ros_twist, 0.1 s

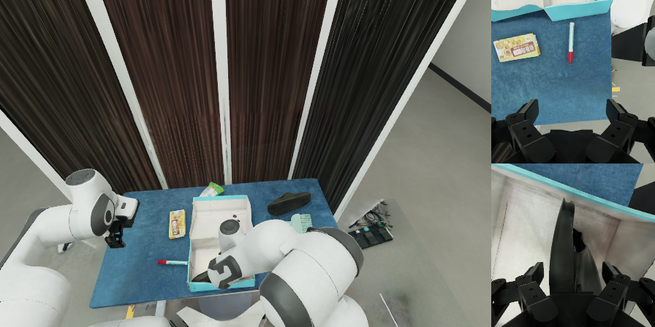R 286 -34 73, -7 -2 -100, -92 -38 7, 75. L 325 349 327, 1 0 -100, -100 1 -1, 85. Camera -72 -66 1127, 68 -2 -73, -2 -100 1

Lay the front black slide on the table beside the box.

right_twist: {linear: {x: -0.004, y: 0.001, z: 0.000}, angular: {x: 0.00, y: 0.00, z: 0.00}}
right_gripper: {position: 0.075}
left_twist: {linear: {x: 0.000, y: 0.000, z: 0.000}, angular: {x: 0.00, y: 0.00, z: 0.00}}
left_gripper: {position: 0.085}
